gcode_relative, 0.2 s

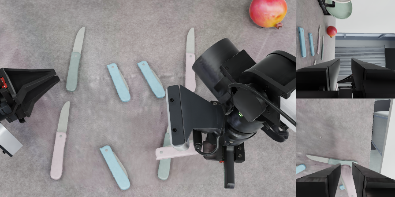R 194 -131 107, 0 15 -99, -100 6 1, 19. L 306 135 135, 47 -88 1, 1 1 100, 19. Camera 2 -15 723, 41 -2 -91, -1 -100 2

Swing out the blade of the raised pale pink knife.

T1 G91 G1 X3.4 Y0.9 Z4.8 A-0.2 B0.3 C5.0 S0.0
T2 G91 G1 X-7.4 Y-20.9 Z0.5 A-0.1 B0.1 C-4.9 S17.3
